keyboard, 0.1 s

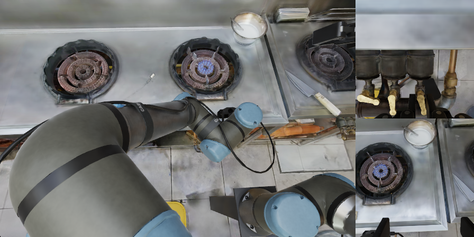R 359 336 326, -1 87 49, 100 0 2, 88. L 208 789 202, 1 100 0, 100 -1 5, 16. Camera 766, 2 93 37, 100 -2 0

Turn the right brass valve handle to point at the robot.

L> a1 e2 x1
